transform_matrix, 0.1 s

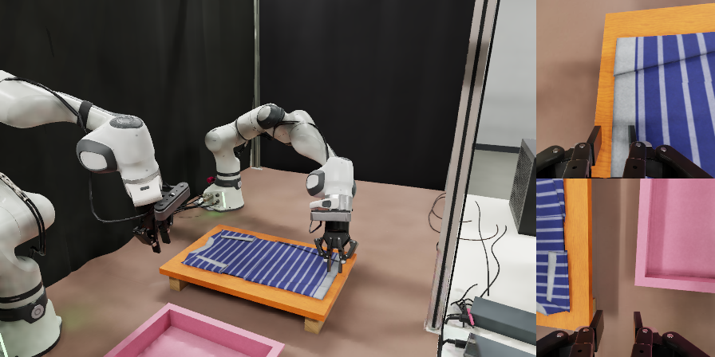R 283 -304 257, 0 21 -98, -1 -98 -21, 35. L 675 11 108, 13 -50 -85, -99 -2 -14, 32. Camera 948 -1052 768, -40 86 -32, 91 42 0
right matrix: 1.000 -0.006 -0.002 0.283 -0.005 -0.978 0.209 -0.304 -0.003 -0.209 -0.978 0.257; gripper: 0.035
left matrix: -0.048 -0.990 0.131 0.675 -0.864 -0.025 -0.503 0.011 0.501 -0.137 -0.854 0.108; gripper: 0.032

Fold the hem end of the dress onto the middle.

right gripper: 0.034
left matrix: -0.042 -0.990 0.133 0.672 -0.868 -0.030 -0.496 0.013 0.496 -0.136 -0.858 0.107; gripper: 0.000
